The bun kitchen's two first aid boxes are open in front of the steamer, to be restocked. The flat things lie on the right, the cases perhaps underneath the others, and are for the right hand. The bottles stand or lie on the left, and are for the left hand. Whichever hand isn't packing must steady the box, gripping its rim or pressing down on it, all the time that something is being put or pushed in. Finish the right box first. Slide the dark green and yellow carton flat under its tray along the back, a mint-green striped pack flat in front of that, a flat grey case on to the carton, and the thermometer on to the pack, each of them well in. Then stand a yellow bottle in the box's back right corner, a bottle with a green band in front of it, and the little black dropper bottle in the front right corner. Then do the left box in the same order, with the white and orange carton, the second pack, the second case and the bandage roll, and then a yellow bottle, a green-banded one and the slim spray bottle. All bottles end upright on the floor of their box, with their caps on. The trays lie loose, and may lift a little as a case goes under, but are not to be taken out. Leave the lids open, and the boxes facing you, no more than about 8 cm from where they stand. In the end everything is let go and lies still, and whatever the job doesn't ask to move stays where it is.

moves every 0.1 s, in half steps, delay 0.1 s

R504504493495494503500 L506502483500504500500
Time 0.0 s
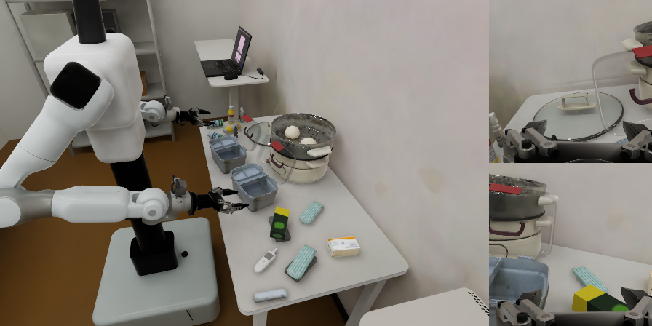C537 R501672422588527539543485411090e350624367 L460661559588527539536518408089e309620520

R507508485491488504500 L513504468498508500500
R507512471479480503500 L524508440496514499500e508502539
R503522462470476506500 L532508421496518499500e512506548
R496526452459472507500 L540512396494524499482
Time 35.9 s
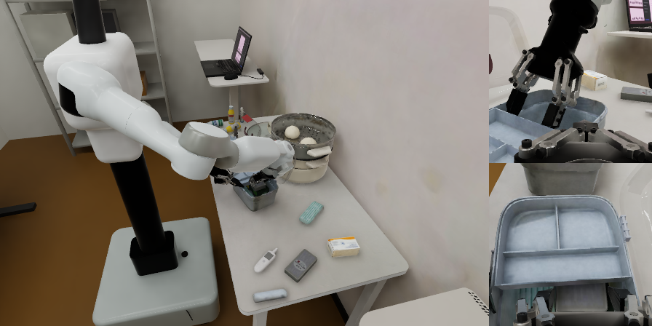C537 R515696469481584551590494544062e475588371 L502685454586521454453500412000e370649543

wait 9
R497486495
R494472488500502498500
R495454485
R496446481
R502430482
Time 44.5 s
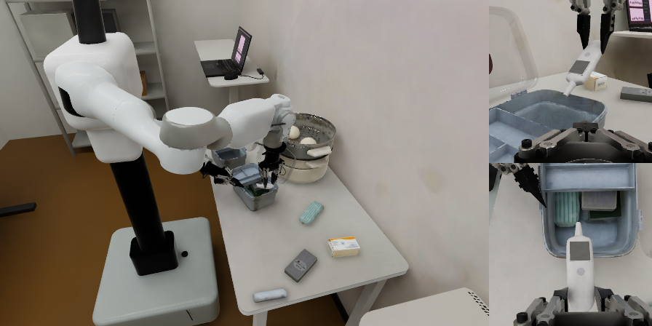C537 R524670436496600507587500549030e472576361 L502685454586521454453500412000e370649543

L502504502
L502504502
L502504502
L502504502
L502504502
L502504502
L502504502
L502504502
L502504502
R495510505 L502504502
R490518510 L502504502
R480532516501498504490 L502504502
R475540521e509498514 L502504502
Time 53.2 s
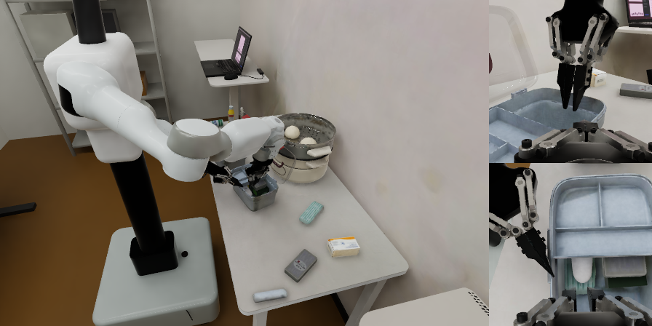C537 R509684455484595528588501547015e471584362 L500684455586523454453501412000e369648545

R486476489535532500500 L459454581501492504500
R482488488539536501500 L464466607503488505500
R476498486540538503493e405522419 L460478622505486505514
R479502485540538503493e407516430 L457480619507484506505
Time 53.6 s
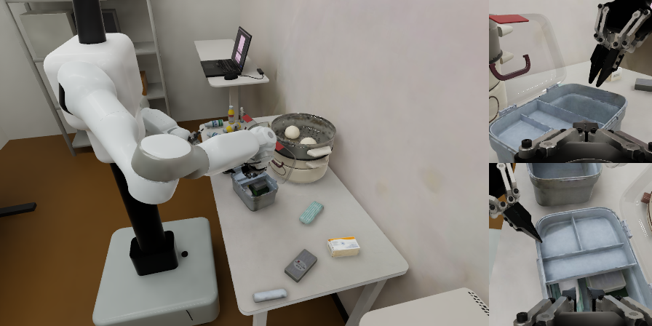C537 R508677457494583556596490525014e458584347 L492680473587529460458501409001e358640556

R474508486538538503493 L455482617507482506508e428444545
R472514486538538503500 L455482617505482503500e432440540
R472516489538536503494 L458484622505484505514
R470520487538536504500 L464484623507484506511
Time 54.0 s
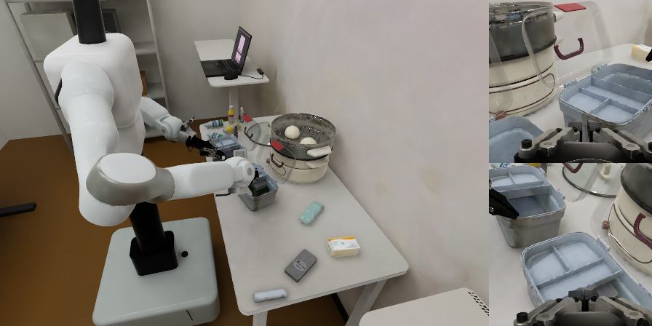C537 R505676458514561578599486494001e443586336 L481680499589536473469504405010e345628567

R469522491538536504500 L476478624505488503518
R467526491538536504500 L479482622503492505513
R466526494536532504500 L492480627503496507518e489410557
R468526497532528505500 L499480625501500506513e500408555
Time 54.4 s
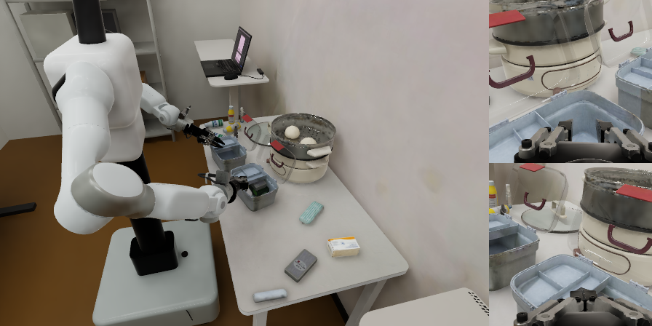C537 R503676457536535586593492464000e436588334 L475679525588543481476506403031e340610580

R475524501525522506500 L511478632499506506519
R479522501521518505500 L515484633498510510513
R488528506512510503500e487544511 L521482636502510511518
R493540511e489542512 L521484632502510511512
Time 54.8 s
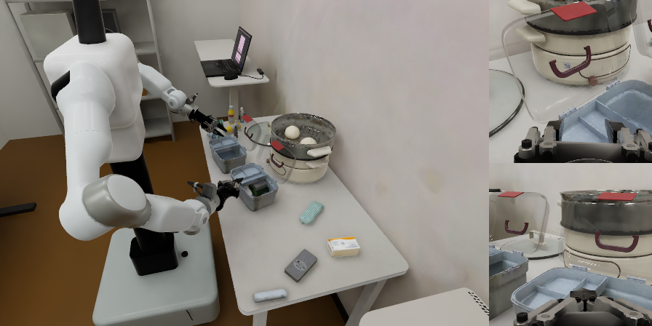C537 R499679457549520585586501450000e435595335 L476677551583550475471502404052e344590592

R500534508 L517486633501510513510e532444524
R501526506 L512490636501508513505e527462516
R499514504 L503492640503502513500
R500506502 L497492639505500513500
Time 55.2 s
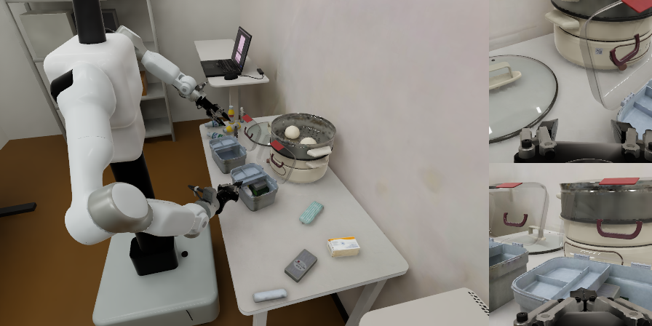C537 R499684459550520584586502449000e434601337 L477676577575558469464497407064e351578597

R498504500 L488494635507496514500
R498504498e486508499 L482498635510492512500
Re484510496 L479500631510492512500
L477502630507492514500e485550493
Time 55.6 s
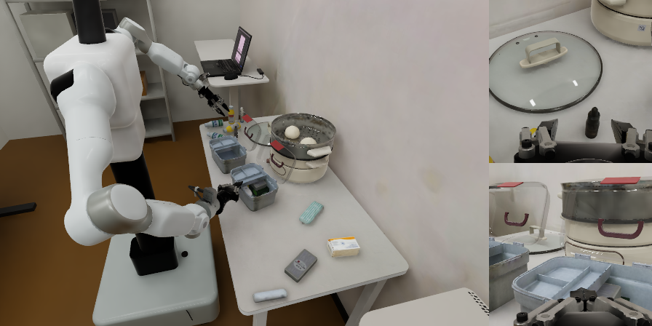C537 R499684459549520585586502449000e433602337 L474676605569567474467498406064e357570599

L479504620510494512500e461604481
L475504630507492514500e452640475
L477502638508490512500e459652472
L481502631506492512500e466664470
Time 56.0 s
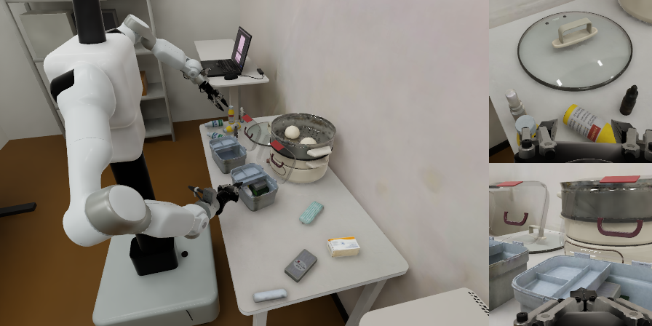C537 R499684459549520584586502449000e432602337 L471677622565573479470500405064e363568601

L489500604505494507500e466666470
Re486508499 L493500578503494505500e462664467
Re488508499 L498500534e450652466
L505498503e442644464
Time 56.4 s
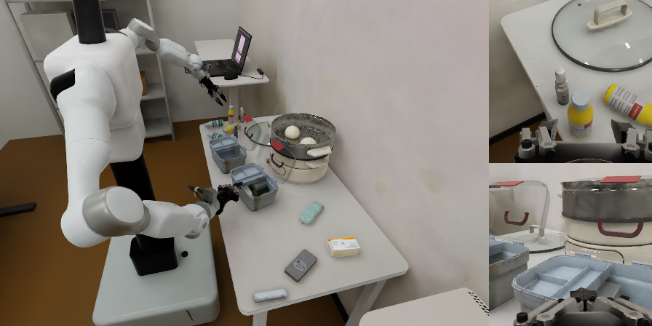C537 R499684459549520585586502449000e431603337 L468677639561577483473500404064e367572601

L506496493e440642466
L505496495e438642466
L505496495e438642466
L503498495e438642466
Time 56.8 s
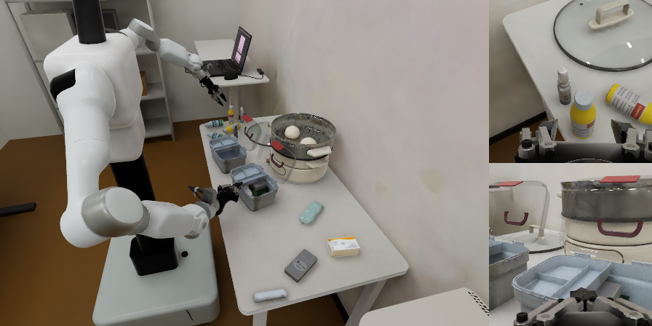C537 R499684459549520584586502449000e431603337 L468677639561577483473500404064e367572601

L503498497e438642466
Le438642466
Le438642466
Le438642466
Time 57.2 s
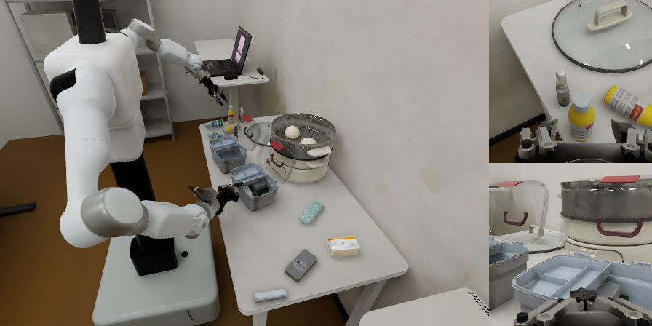C537 R499684459549520584586502449000e431603337 L468677639562577483473500404064e368572601

R500506500 L508512500
R500512498 L516524500
R500512500 L528542494
R500508500 L534554493
R500506502 L530552493
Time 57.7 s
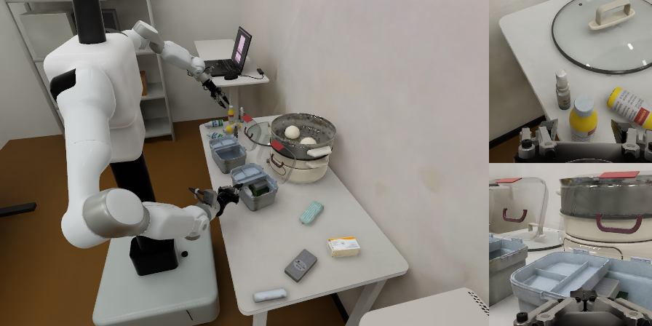C537 R500686459550520584586502449000e431604337 L473683638562576483473500404064e373575601

R500506500e487512501 L524546495
R500506502e485514501 L514534501
R500506500 L510524500e537498498
R500506500 L503512503500498502462e527490500
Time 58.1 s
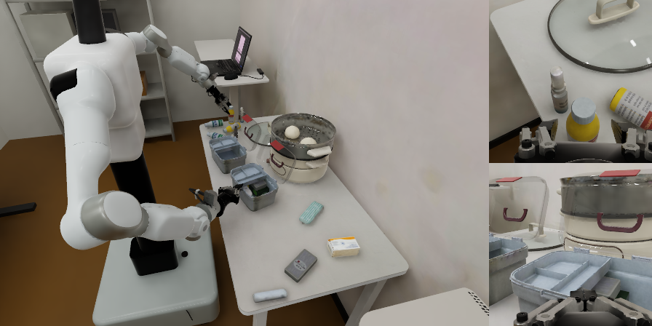C537 R500687459549520585586502449000e429606338 L478691636562577482473500404064e382578601

R498506498 L501502504502500502462
R498506498 L501498504500500500473
R498506498 L502498500500500500489
R498506498 L502498500500500498489
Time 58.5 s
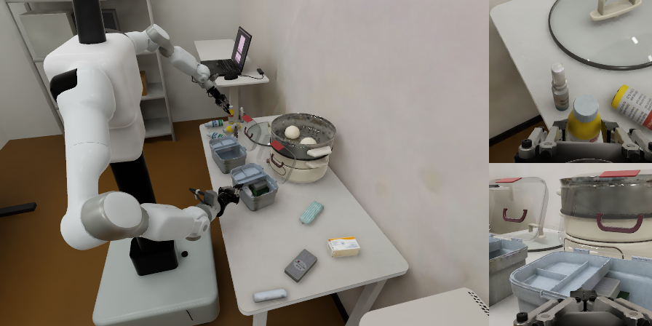C537 R500687459549520585586502449000e429606338 L478692637561577483473500404039e385577601

R498506498 L502500498500500498489
R498506498
R498504498
R498504498
R498504498
R498504498
R498504498
R498504498
R498504498
R498504498
R498504498
R498504498 L499488504503496507490
R498504498 L497478505505494513490
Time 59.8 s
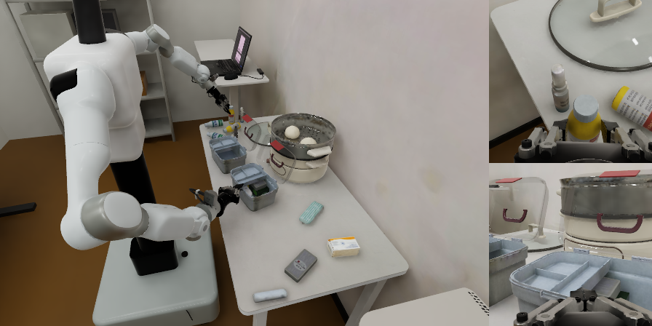C537 R500687459549520585586502449000e429607338 L478692637562577483473500404039e385577601

R498506498 L500462500508494518490
R498506498 L501454496509492523490
R498506498 L499450479505490522490e481460502
R498506498e488508499 L498452465501490521490e481466502
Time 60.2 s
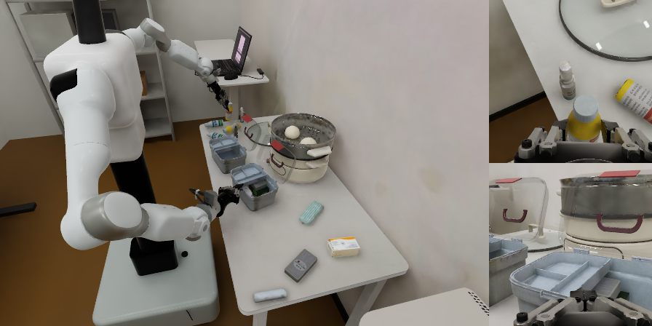C537 R500687459549519585586502449000e429607338 L475687638550586491479502402039e380571602

R498506498e485510501 L490458453499492522490
R498506498 L491458451498492520490
R498506498 L497464450497492512490
R498506498 L498472454496494507490
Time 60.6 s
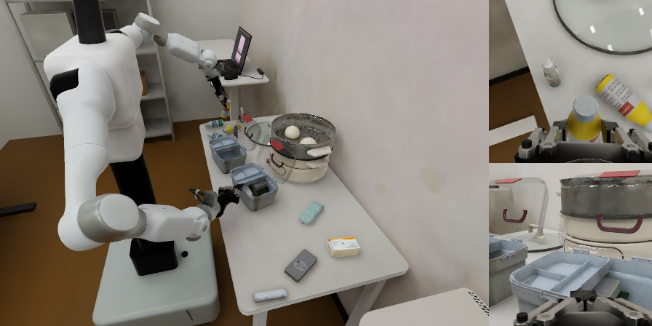C537 R500687459550519585586502449000e427608338 L472678630535594495488499401039e376566602

R498506498 L497480458495494505490
R498506498 L502482466498494502490
R498506498 L501484467498496502490
R498506498e485508501 L499484467496496501490
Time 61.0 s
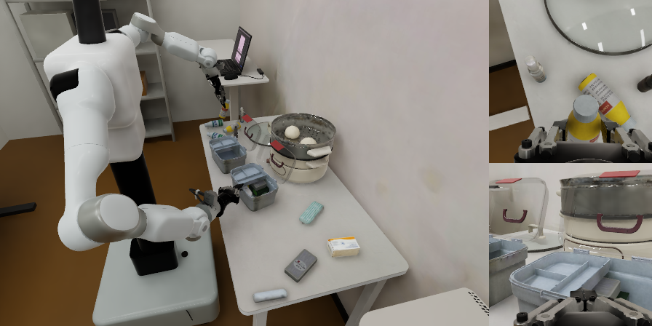C537 R500687459550519585586502449000e427608338 L471675623531595495492497400039e372566602

R498506498e484510500 L497486469497496503490
R498506498 L495486468497496503490
R498506498 L496484464497496503490
R498506498 L497484460496494501490e505460497
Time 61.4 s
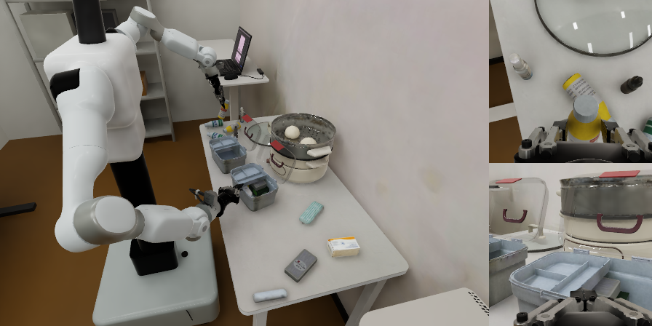C537 R500687459550519585586502449000e425609338 L470673616530595493496493400039e373560601

R498506498 L495482448494492501490
R498506498 L494480437494490501490
R498506498 L495474415490488498490
R498506498 L496470399489486495490
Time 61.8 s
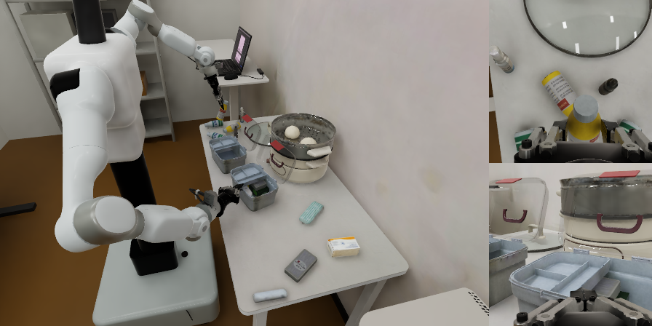C537 R500687459550519585586502449000e425609338 L469669604531595490506488401039e372553600

R498506498e485508501 L501470379488486491490e462494496
R498506498e485510501 L505468368486486489490e468494495
R498506498 L509468369488488489490
R498506498 L512470374490490488490
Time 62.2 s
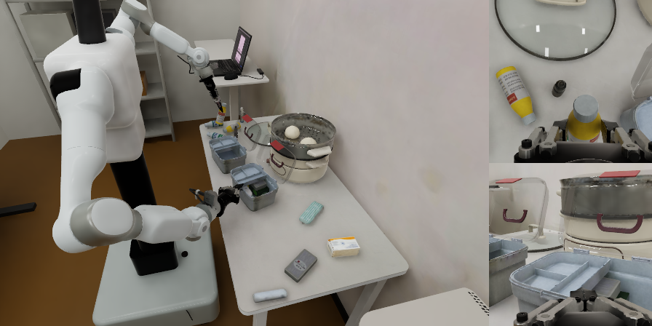C537 R500687459550519585586502449000e424610338 L469663582538591487517479404039e366550600

R498506498 L513476390492492488490e511482498
R498506498 L511482404494494490490e521480499
R498506498 L511486423497498493490
R498506498 L515488425497500493490
